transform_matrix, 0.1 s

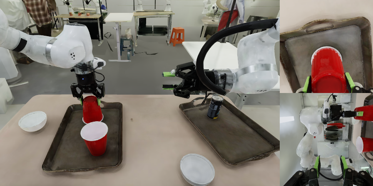R 444 -128 284, 0 100 -1, 0 -1 -100, 47. L 536 190 114, 0 0 -100, 0 -100 0, 68. Camera -90 -35 576, 84 0 -54, 0 -100 1
right matrix: 1.000 0.000 -0.004 0.444 0.004 -0.005 1.000 -0.128 0.000 -1.000 -0.005 0.284; gripper: 0.047
left matrix: 1.000 -0.005 -0.005 0.536 -0.005 -1.000 -0.002 0.190 -0.005 0.002 -1.000 0.114; gripper: 0.068

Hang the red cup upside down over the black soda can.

right matrix: 1.000 0.000 -0.005 0.444 0.005 -0.006 1.000 -0.128 0.000 -1.000 -0.006 0.284
left matrix: 1.000 -0.004 0.003 0.537 -0.004 -1.000 -0.002 0.191 0.003 0.002 -1.000 0.112; gripper: 0.084
